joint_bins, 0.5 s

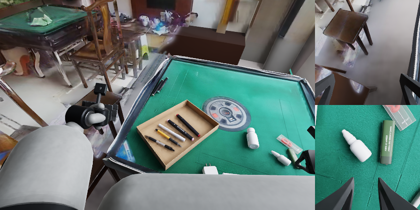R joints 2 123 -40 -128 96 5 3, 296 -435 74, 34 0 -94, -7 -100 -2, 32. L joints 15 41 8 -131 39 55 19, 519 311 104, 74 14 -66, 1 -98 -20, 89. Torso joints 637. Base. Camera 59 57 605, 70 2 -72, 2 -100 -1

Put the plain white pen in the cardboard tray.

121 129 106 154 179 118 128 94 128 128 128 128 128 128 128 253 128 128 128 128
